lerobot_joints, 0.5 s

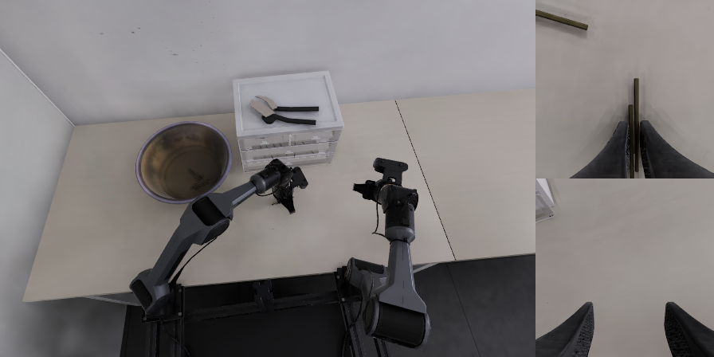R joints -12 55 -41 0 49 0, 221 -376 196, 48 -19 -86, -33 -94 2, 50. L joints -56 140 -113 -3 63 20, 297 -108 13, 2 -9 -100, -95 -32 1, 7. Camera -115 -32 988, 46 -2 -89, -9 -100 -2
{"right_j1.pos": -11.7, "right_j2.pos": 54.8, "right_j3.pos": -40.7, "right_j4.pos": -0.1, "right_j5.pos": 49.5, "right_j6.pos": -0.2, "right_grip.pos": 50, "left_j1.pos": -56.2, "left_j2.pos": 139.5, "left_j3.pos": -113.3, "left_j4.pos": -2.6, "left_j5.pos": 63.2, "left_j6.pos": 19.7, "left_grip.pos": 7}

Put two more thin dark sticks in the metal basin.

{"right_j1.pos": -11.7, "right_j2.pos": 54.8, "right_j3.pos": -40.7, "right_j4.pos": -0.1, "right_j5.pos": 49.5, "right_j6.pos": -0.2, "right_grip.pos": 51, "left_j1.pos": -49.6, "left_j2.pos": 122.8, "left_j3.pos": -101.4, "left_j4.pos": -2.6, "left_j5.pos": 65.0, "left_j6.pos": 19.1, "left_grip.pos": 0}
